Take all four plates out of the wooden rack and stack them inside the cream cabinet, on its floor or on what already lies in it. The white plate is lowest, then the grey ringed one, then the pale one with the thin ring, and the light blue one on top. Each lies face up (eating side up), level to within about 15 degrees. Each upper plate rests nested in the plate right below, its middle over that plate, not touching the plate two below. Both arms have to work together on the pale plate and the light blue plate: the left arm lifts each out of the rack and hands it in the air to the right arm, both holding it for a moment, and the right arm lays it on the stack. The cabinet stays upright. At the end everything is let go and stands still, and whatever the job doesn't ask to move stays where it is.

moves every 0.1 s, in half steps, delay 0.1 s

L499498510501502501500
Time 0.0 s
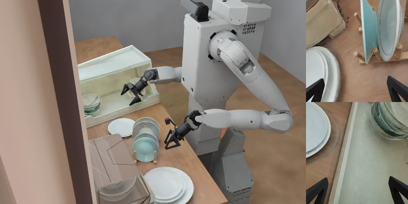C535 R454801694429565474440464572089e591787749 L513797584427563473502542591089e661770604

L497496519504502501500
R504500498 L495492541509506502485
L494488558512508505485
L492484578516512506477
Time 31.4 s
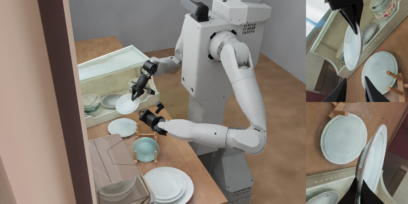C535 R467780663452579463446440441004e538782770 L482776625446522582563575521025e614760549

R501534541496522504497 L540530476506478478500
R498520530493520507497 L525520484505480483500
R487526550492528512497 L536518478507474480500
R502534540493522505497 L530524481503482481500
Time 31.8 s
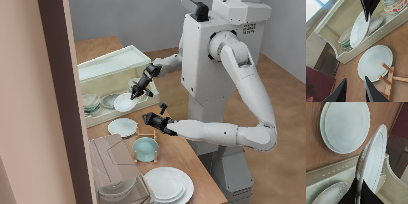C535 R465785672440574469441433454004e549780777 L486778619434525571566565538025e625753546

R491542561493534507497 L537526471510476477500
R496532544496524504497 L530524481506482481500
R480530562494534510497 L535524475510476477500
R489520536493524505497 L532526485507482480500e536482502
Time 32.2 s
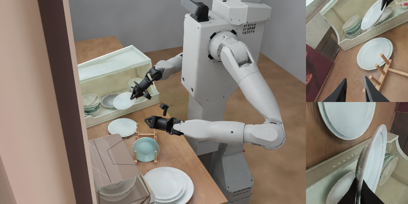C535 R463790682432570478438429467004e560780780 L489779613427529562565556551025e632748545

R475526564493536505497e569514468 L537526471514476475500e543476503
R472540580493546502497e587524441 L542532465517472469500
R470522564492540506497e578524436 L538530475515478474500
R474534562492540501497e562524430 L545540473518478471500
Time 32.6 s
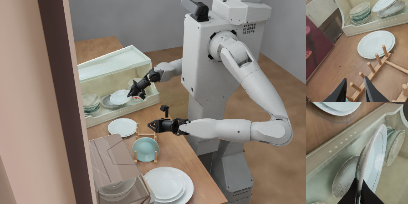C535 R457794695425565494436425485004e571782774 L494781606421535550561540568025e639744544

R466536569492544501497 L542534462524472467500
R469522553496532502497 L535528472520480475500
R472522537496522502497e531520423 L542540476520482472500
R466528539495524503497e535524400 L543538463526474467500
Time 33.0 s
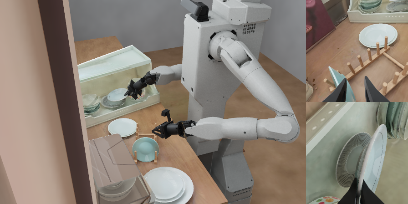C535 R452800707425566509434425503004e580786762 L499784598420542542554520582025e645738544

R464540543495526503497e539524390 L537534455526472467500
R472550531494520500497e528518405 L532540470522478469500
R484540509496510499497e518510428 L517532481517484478500e517516520
R490522496 L505518483512488487500e510520519
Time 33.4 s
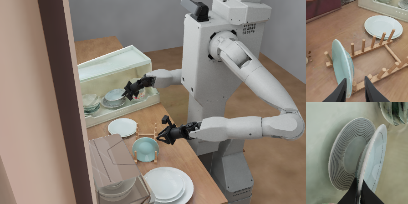C535 R447808715427566518436425514004e585789747 L504789590422552535539495592025e649737546

R492504491 L498512490507494493500
R493496493e505502473 L496510496
R494492495e504502474 L497506500
R497494495 L503508503
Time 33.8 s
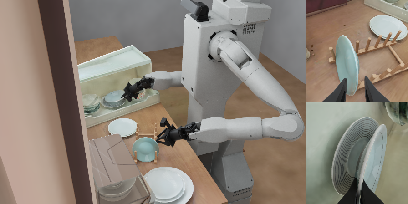C535 R446808715427565518436424514004e587790742 L502789587422552534535493593025e650739548

R499496486 L506510505
R495494493 L506510505
R496494499 L506510505
R496496499 L503508503
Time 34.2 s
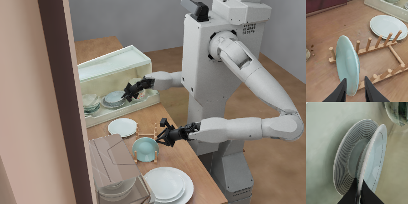C535 R446808713426566517436425514004e587790740 L503790588422553534535492593025e649739548

L501504501
hold
hold
hold
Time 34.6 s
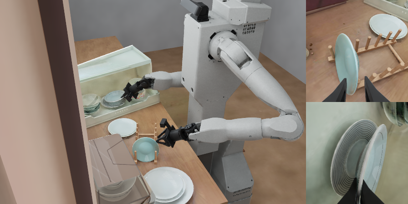C535 R446808713426565517436424514004e587790740 L503790588423553534535492593025e649740548

R500504500 L495506506
R497508500 L486512509503498500500
R496516502 L474518511
R496522502499498501497e506500487 L462520512
R496520502e508500485 L464514508
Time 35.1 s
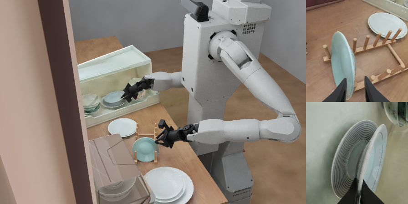C535 R445809713425564517437424514004e587790740 L501794591423554535535489593025e647743549

R499518504 L469504502
R503514500500500497514 L481500497499498501475
R501506499501500499506 L493500499499498501475
R503504497498500490516 L499500499499500501488
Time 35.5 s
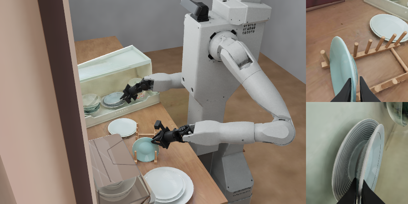C535 R444811714425564517438423514008e587790739 L496796592423553534535490593008e643749551

R504506498494500479509
R512500495494498479509 L496484499500500503500
R520494496497498482500 L491470498
R534498492497500482500 L496452502499502510497
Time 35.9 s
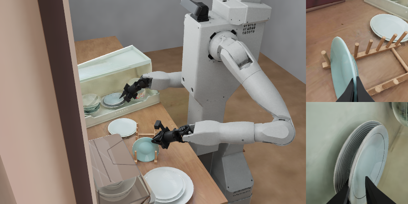C535 R445810713432572515430430516021e584791739 L496796591423553534535490593004e643748551

R539502492496500483500 L498434506498504517497
R535494491496500486500 L497420519497510527497
R531484492496500489500 L500424530496514529497e514486499
R527472484498494493500 L494434546492522536497e504498501
